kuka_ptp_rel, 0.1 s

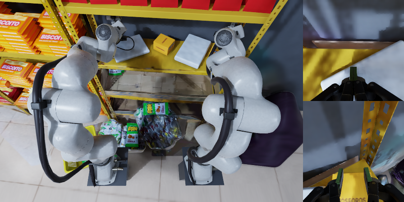R joints -56 -13 41 -128 -38 168 55, 647 -455 94, 70 -42 -58, -52 -85 0, 44. L joints 8 -2 -14 -124 14 165 -16, 684 221 48, 70 -1 -71, -2 -100 0, 1. Camera -174 20 791, 47 -1 -88, -1 -100 1

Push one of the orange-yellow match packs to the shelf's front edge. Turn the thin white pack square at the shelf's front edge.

R: PTP_REL {A1 0.10, A2 0.12, A3 -0.03, A4 0.04, A5 0.11, A6 -0.07, A7 -0.16}
R: GRIP(44.3)
L: PTP_REL {A1 -0.01, A2 1.25, A3 -0.40, A4 1.50, A5 1.52, A6 -0.45, A7 -1.50}
L: GRIP(0.1)
